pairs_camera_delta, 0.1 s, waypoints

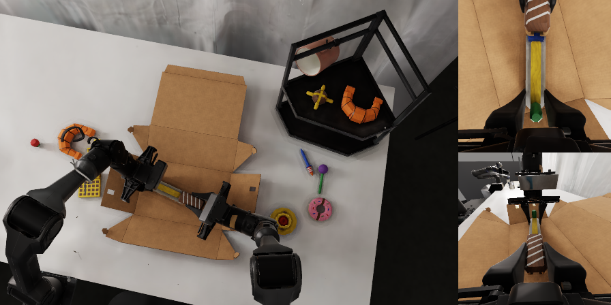R -98 134 1230, -84 -28 46, 43 -87 25, 33. L -221 87 1279, 33 40 85, -43 87 -25, 34. Camera 1272, 0 -28 -96

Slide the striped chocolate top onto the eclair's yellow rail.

R: position x=+0 y=+1 z=+4 rotation rx=-0.4 ry=+1.3 rz=-1.2 grip=-33 | L: position x=+0 y=+0 z=+0 rotation rx=+0.2 ry=-0.1 rz=-0.2 grip=-34
